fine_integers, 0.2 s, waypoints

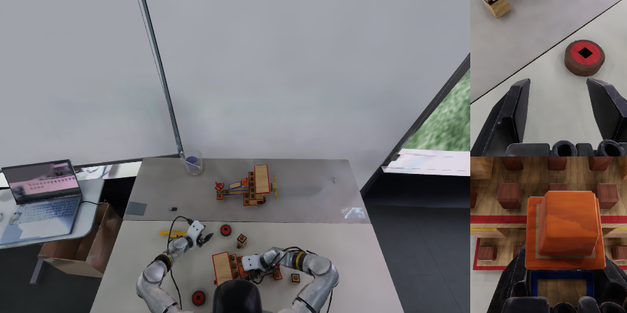R 216 -37 48, -13 64 -75, 98 20 1, 31. L 392 118 64, 62 -61 -50, -70 -71 0, 45. Camera -67 -1 1086, 65 -1 -76, -3 -100 -2
21606,-3698,4803,-15953,-19553,-6032,3121,39226,11840,6404,22548,-9217,12978,4494

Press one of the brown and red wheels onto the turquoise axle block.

21617,-3766,4985,-16017,-19482,-6079,0,39233,11830,6418,22545,-9218,12983,4564
